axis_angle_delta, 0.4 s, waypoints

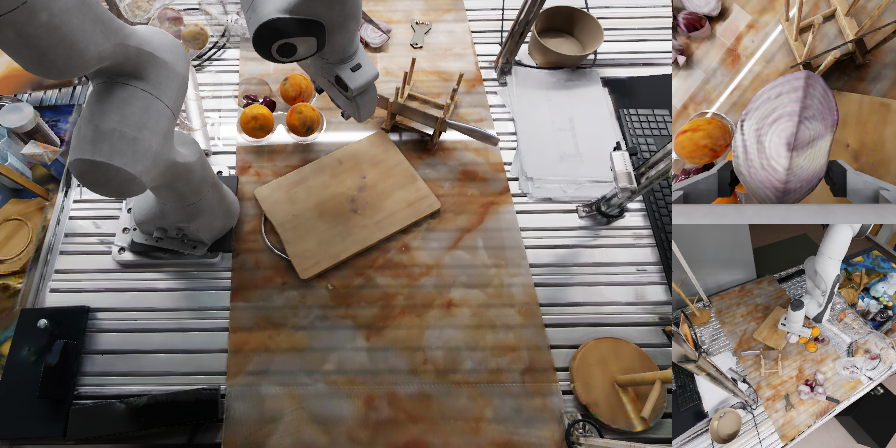R 192 -269 139, 2 2 -100, -76 -65 -3, 69. Camera -375 -280 827, 40 1 -92, 0 -100 -1

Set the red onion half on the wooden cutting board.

position: -7.3 -4.4 -5.3; rotation: 0.01 -0.01 -1.00 10.5; gripper: 6.5
